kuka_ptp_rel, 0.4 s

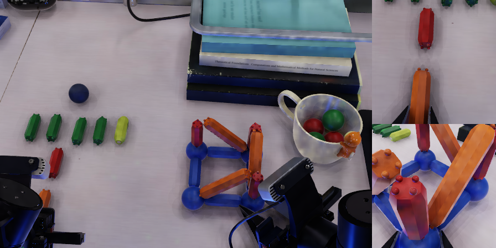R joints 24 106 17 68 -19 -8, 308 -91 19, 64 67 -38, 72 -69 0, 34. L joints -35 70 16 6 -27 -26, 258 211 16, 71 2 -71, 3 -100 0, 17. Camera -41 -26 609, 63 6 -77, 10 -100 0

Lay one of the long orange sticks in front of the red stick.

R: GRIP(0.0)
L: PTP_REL {A1 0.13, A2 0.34, A3 -0.50, A4 1.19, A5 0.10, A6 -0.05}
L: GRIP(28.8)
